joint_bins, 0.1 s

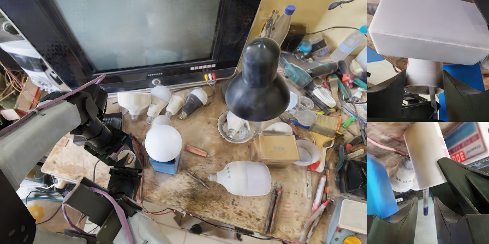R joints 72 114 77 -21 32 -113, 258 190 91, 64 27 -72, -4 95 32, 22. L joints 11 101 69 -64 9 -57, 268 223 57, -9 -17 -98, 93 -37 -2, 49. Camera 145 10 628, 44 9 -89, 20 -98 0

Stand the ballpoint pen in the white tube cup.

128 128 128 128 128 128 65 128 128 128 128 128 128 201
